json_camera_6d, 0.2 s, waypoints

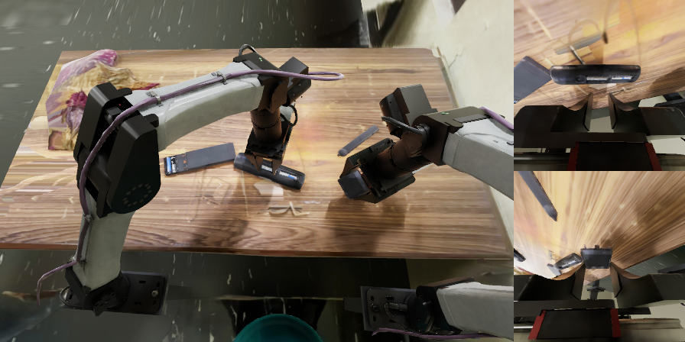R 213 30 591, -10 29 95, 45 86 -22, 51. L 25 -11 634, 13 45 88, 94 22 -26, 32. Camera 628, -4 -42 -91
{"right": {"position": [0.213, 0.030, 0.591], "rotation": [0.886, -0.410, 0.217, 0.453, 0.864, -0.218], "gripper": 0.051}, "left": {"position": [0.025, -0.011, 0.634], "rotation": [0.313, -0.865, 0.392, 0.940, 0.225, -0.255], "gripper": 0.032}}

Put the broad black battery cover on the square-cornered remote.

{"right": {"position": [0.169, -0.013, 0.573], "rotation": [0.819, -0.431, 0.378, 0.411, 0.901, 0.137], "gripper": 0.033}, "left": {"position": [0.030, -0.069, 0.601], "rotation": [0.096, -0.951, 0.293, 0.865, -0.066, -0.498], "gripper": 0.069}}
